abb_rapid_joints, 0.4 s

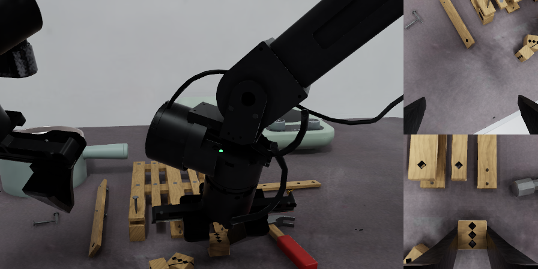R joints 65 101 59 -34 26 60, 214 -23 25, 48 1 -87, 2 -100 0, 27. L joints -51 44 44 -62 -12 -22, 144 184 139, 45 -22 -87, -43 -90 0, 88. Camera -227 59 315, 94 -13 -30, -13 -99 0
T_ROB_R: MoveAbsJ [64.6,100.6,58.6,-34.2,26.3,60.3], vmax, fine, tool0;
T_ROB_R: g_MoveTo 26.6;
T_ROB_L: MoveAbsJ [-51.4,44.0,43.9,-62.4,-12.2,-22.0], vmax, fine, tool0;
T_ROB_L: g_MoveTo 87.8;

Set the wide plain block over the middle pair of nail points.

T_ROB_R: MoveAbsJ [64.2,101.3,57.0,-32.2,27.0,61.5], vmax, fine, tool0;
T_ROB_R: g_MoveTo 15.9;
